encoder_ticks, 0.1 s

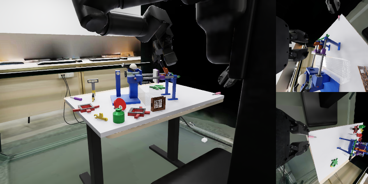R joints 129 -66 -74 -119 -16 -20 18, 180 -365 66, 29 52 -81, 95 -23 19, 27. L joints -58 69 -88 -153 -85 -6 -52, 326 20 221, 61 -55 -57, 47 83 -30, 26. Camera -407 690 313, 79 -55 -26, -57 -82 0
3520,1295,1210,689,1866,1818,2255,27,1388,2833,1050,305,1077,1976,1458,26

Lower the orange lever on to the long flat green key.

3524,1299,1205,690,1848,1830,2276,29,1388,2833,1050,305,1077,1976,1458,27
